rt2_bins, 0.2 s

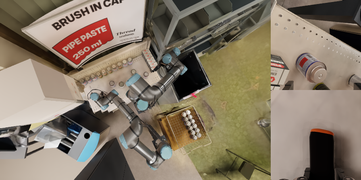R -395 540 25, -6 8 -100, 79 61 0, 40. L 286 534 193, -57 0 -82, -75 -39 53, 88. Camera -73 251 1365, 6 14 -99, 90 -44 -1

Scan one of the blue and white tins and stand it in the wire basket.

0 128 128 128 128 128 128 254 128 128 128 128 128 128 0
